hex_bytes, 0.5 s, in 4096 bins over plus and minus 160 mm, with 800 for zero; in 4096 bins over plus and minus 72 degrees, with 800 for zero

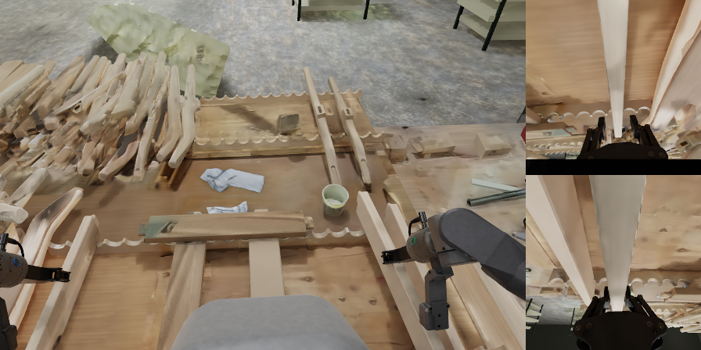R 288 657 480, -3 87 49, -99 4 -12, 21. L -446 657 433, -2 88 48, -100 0 -5, 41. Camera 790, 0 65 76, 100 0 0

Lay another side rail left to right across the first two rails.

61AE2B78483C6C7446FFF800800800800800800729
